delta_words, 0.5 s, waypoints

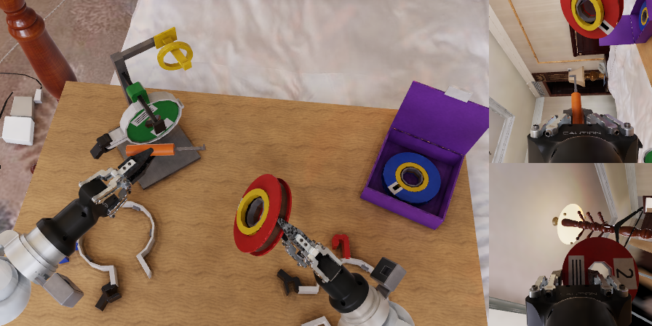R 47 660 260, -65 -63 42, -38 75 54, 43. L -151 658 369, 70 -10 70, 5 99 10, 16. Camera 1076, 0 88 48, 100 0 0

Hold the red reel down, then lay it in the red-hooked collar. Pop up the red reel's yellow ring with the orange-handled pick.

R right 0 cw 1 close 43 L right 12 down 40 away 63 tipnear 18 ccw 12 tipright 29 close 16
